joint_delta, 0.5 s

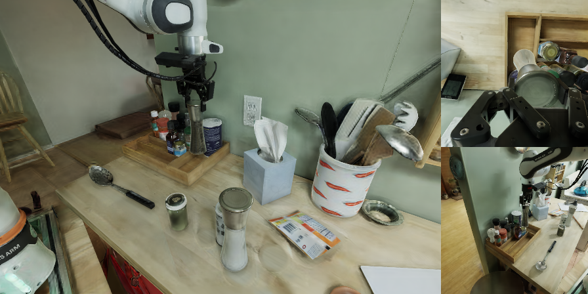R joints 5 1 -2 -113 2 115 -16, 560 39 233, -3 3 -100, -29 96 3, 62. Camera 178 -556 478, 55 67 -50, 77 -64 -2

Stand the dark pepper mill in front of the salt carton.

R503508501459484563522460
